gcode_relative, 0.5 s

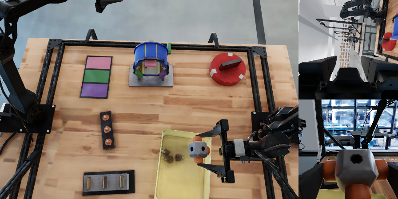R -129 -147 209, -2 100 5, 100 2 1, 76. L 331 116 349, -31 -95 -1, -9 4 -100, 49. Camera -232 -10 863, 37 3 -93, 4 -100 -1

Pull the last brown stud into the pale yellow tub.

T1 G91 G1 X0.0 Y0.0 Z0.0 A0.0 B0.0 C0.0 S35.3
T2 G91 G1 X7.9 Y-35.1 Z-98.2 A-0.9 B-2.3 C-0.5 S50.3
